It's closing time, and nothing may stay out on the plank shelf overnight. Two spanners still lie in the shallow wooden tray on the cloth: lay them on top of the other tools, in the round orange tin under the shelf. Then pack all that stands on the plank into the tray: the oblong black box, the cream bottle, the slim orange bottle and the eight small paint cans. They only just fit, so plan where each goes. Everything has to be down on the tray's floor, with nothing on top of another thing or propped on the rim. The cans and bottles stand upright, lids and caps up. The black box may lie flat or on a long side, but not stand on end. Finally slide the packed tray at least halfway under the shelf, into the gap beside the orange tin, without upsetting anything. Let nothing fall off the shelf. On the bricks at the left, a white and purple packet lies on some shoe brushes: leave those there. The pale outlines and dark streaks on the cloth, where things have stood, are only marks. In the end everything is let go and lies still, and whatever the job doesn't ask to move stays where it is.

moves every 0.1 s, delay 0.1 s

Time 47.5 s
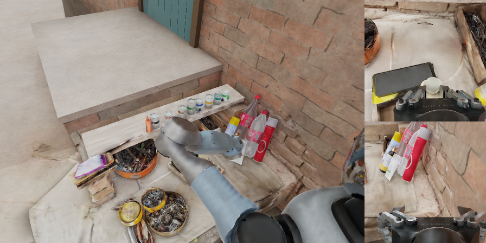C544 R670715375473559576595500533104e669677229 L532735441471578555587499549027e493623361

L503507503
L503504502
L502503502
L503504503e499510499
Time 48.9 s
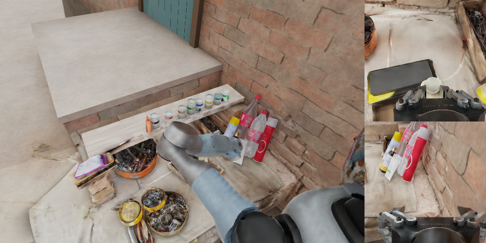C544 R670715375473559576595500533104e669677229 L533740443471578555587499549027e493628362

hold
hold
L501500500500500500514
L500500500500500500507
L500500500500500500505
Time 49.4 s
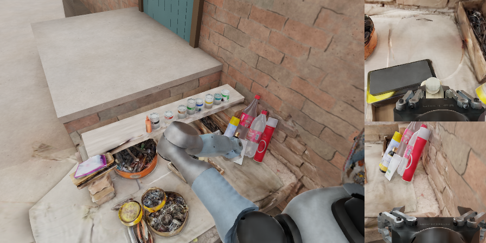C544 R670715375473559576595500533104e669677229 L533740443471578555588498548031e494628362

hold
hold
hold
L502494495
L504488491
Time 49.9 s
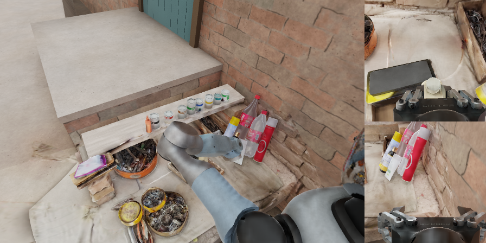C544 R670715375473559576595500533104e669677229 L533740442471578555588498548034e493627362

L504475486
L502465483500502500500
L485456489500509500500
L468452495500515500500
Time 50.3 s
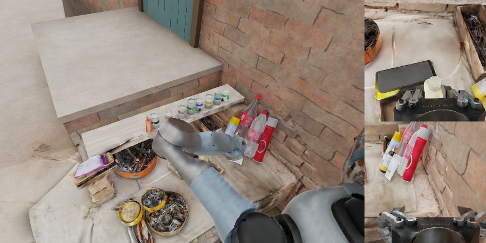C544 R670715375473559576595500533104e669677229 L533730437473578556589499545034e488621357

L455449498501515500500e447472442
L457448498501515500500e453478438
L456450498501515500500
L454451500501515501500
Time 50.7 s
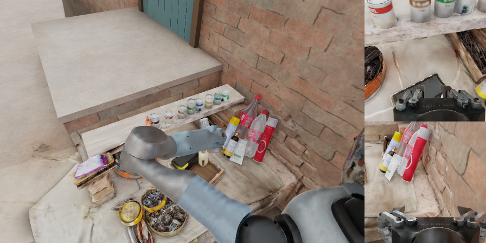C544 R670715375473559576595500533104e669677229 L519713437484578560596499526034e471611339

L451455500501515501500
L448456501502515500500
L443459501502513500500
L441460501501512500500
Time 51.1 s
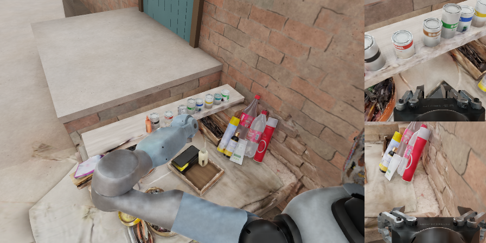C544 R670715375473559576595500533104e669677229 L502695436499578563600500501034e459609314

L440463502501512500500
L437464502501511500500
L434466501501511501500
L431466501501512502500
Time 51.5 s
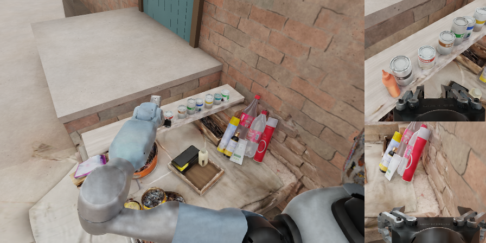C544 R670715375473559576595500533104e669677229 L478679436515577562597500477034e456607302

L441474501501509500500e507478507
L450479502501506501500e509475514
L465486500500504502500
L476491500500502501500
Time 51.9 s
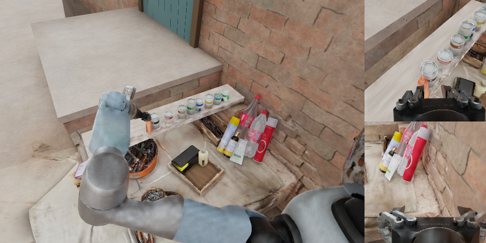C544 R670715375473559576595500533104e669677229 L461670437523576560593500464034e459600303

L488497500
L494501500e503495504
L499502500e502495503
hold
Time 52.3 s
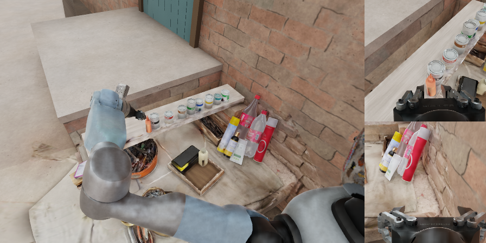C544 R670715375473559576595500533104e669677229 L455668437524577560592501462034e460597305

hold
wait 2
L501503504
L502509508
L505519513
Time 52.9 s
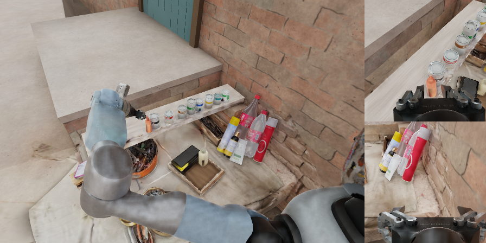C544 R670715375473559576595500533104e669677229 L455669438524576560593501462034e460597307

L506525517
L506525516e509496525
L505523514e509496523
L501519509
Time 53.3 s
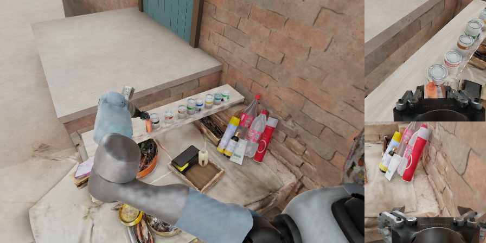C544 R670715375473559576595500533104e669677229 L458676445524576560592501462034e463596314

L501516505
L500509504
L501505503
L500503502500500500465
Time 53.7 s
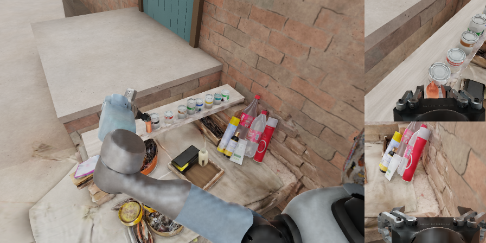C544 R670715375473559576595500533104e669677229 L459681447524577560592501462034e464596318

L500502501500500500465
L500501500500500500476
L500501500500500500490
L500501500500500500490
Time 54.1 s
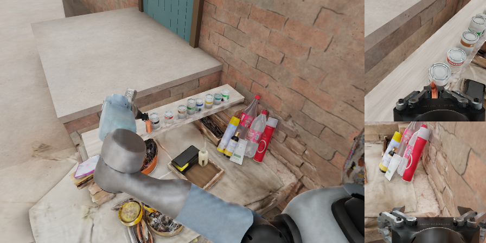C544 R670715375473559576595500533104e669677229 L459681447524576560592501462010e464596318

L500501500500500500490
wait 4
L499493496
L499486493
L508479484500499500490
L518477475500497500490
L538488469500496499490
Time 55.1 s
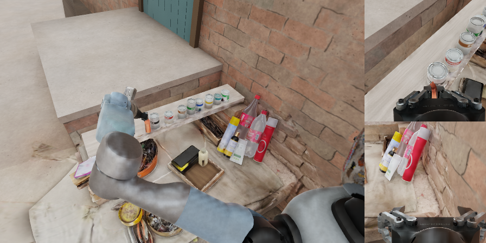C544 R670715375473559576595500533104e669677229 L459676443522577560593501464010e463595313

L554500467501495499490e490502455
L565516472500495498490e495502470
L564525478500496499490
L562535485499496499490
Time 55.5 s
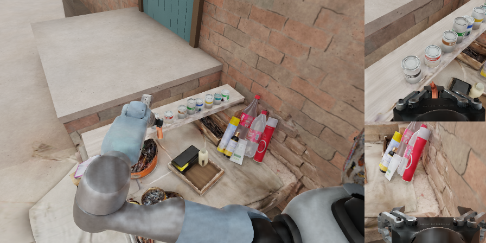C544 R670715375473559576595500533104e669677229 L477678432516577562597501474010e459596299

L562539489499495498490e505493517
L561542490499495499490e509488529
L559544488498496500490
L559546488498496499490
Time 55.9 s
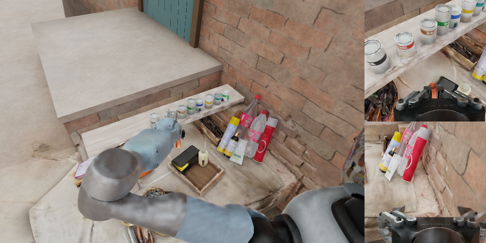C544 R670715375473559576595500533104e669677229 L496691430511576564599500483010e460595304

L559545490499495499490
L558547489498495499490
L558547489498495499490
L555548491499495500490
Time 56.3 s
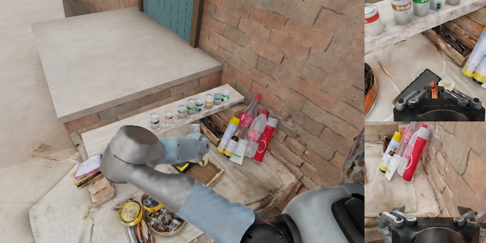C544 R670715375473559576595500533104e669677229 L520710426505576564600499494010e468596327

L555549490499496500490e529532559
L546542491498496499490e526533546
L536535493498496498490
L522521499
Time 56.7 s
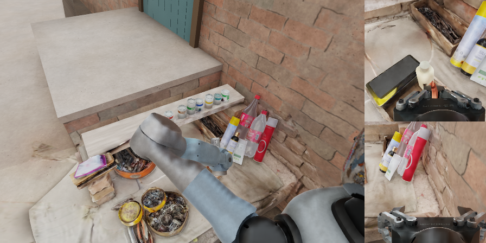C544 R670715375473559576595500533104e669677229 L537726423501577564600499500010e479605346

L514514499
L505505501
L502501501
L500499502
